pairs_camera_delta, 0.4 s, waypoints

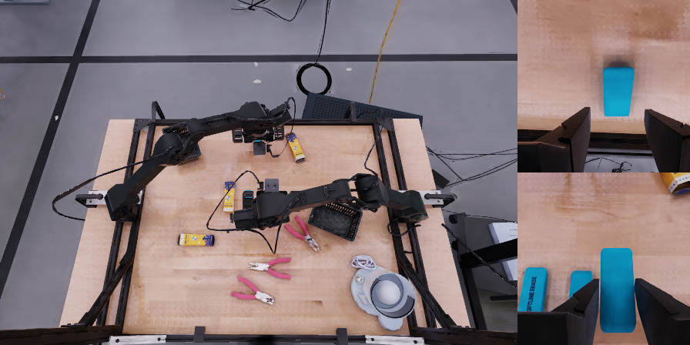R 43 70 1020, 4 -28 96, 100 0 -5, 23. L -3 -134 1147, -2 6 100, -100 6 -2, 37. Camera 1034, -1 -41 -91

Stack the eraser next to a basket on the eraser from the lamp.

R: position x=-11 y=+3 z=+10 rotation rx=+0.1 ry=+0.0 rz=+0.3 grip=-23 | L: position x=-1 y=+3 z=+14 rotation rx=-0.9 ry=-1.8 rz=-1.1 grip=+5
